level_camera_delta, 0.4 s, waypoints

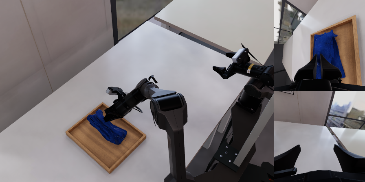R 387 856 920, -67 29 68, 68 -13 72, 99. L -123 936 657, -72 66 -21, 47 69 55, 9. Camera 1018, 0 75 66, 100 0 0

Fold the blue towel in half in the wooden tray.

L503507504498502499491
